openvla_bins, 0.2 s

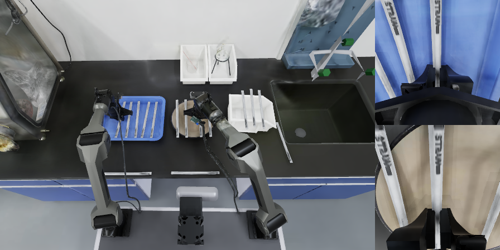R 63 -42 1065, 1 22 97, -100 2 0, 5. L -350 -35 1116, 2 39 92, -100 -5 4, 6. Camera 970, -1 -49 -87

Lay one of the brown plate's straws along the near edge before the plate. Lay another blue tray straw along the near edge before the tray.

128 120 113 130 128 128 0 128 119 110 130 128 128 0
